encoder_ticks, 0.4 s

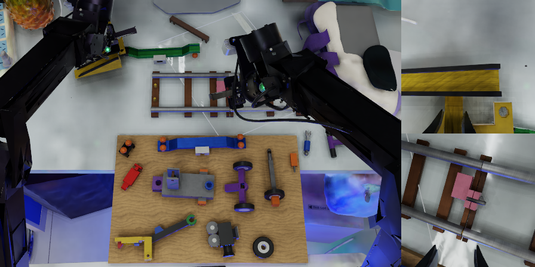R joints 25 104 77 -34 -6 12, 394 -100 82, 36 26 -89, 28 -95 -17, 26. L joints -17 128 102 -30 -15 -25, 551 193 43, 57 8 -82, 22 -97 5, 14. Camera -5 -2 855, 37 -2 -93, -4 -100 1
2337,3229,2921,1657,1984,2186,26,1855,3506,3209,1708,1878,1765,14

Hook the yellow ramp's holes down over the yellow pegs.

2314,3127,2798,1745,1919,2067,26,1783,3386,3031,1787,1864,1764,0
